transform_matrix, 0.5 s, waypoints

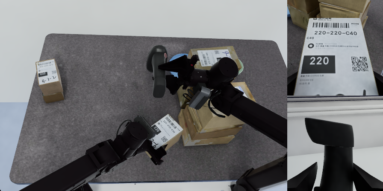R 278 55 411, 1 99 17, 4 -17 99, 47. L 166 38 194, 42 -73 -55, -84 -54 8, 77. Camera -116 189 911, 53 -14 -84, -8 -99 11
right matrix: -0.999 0.040 0.013 0.278 0.006 -0.167 0.986 0.055 0.041 0.985 0.167 0.411; gripper: 0.047
left matrix: 0.349 -0.840 0.415 0.166 -0.427 -0.537 -0.727 0.038 0.834 0.077 -0.546 0.194; gripper: 0.077

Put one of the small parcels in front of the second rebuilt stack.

right matrix: -0.999 0.039 0.012 0.278 0.005 -0.167 0.986 0.055 0.041 0.985 0.167 0.411; gripper: 0.002
left matrix: 0.246 -0.933 0.264 0.114 -0.515 -0.356 -0.779 -0.020 0.821 0.056 -0.568 0.186; gripper: 0.036
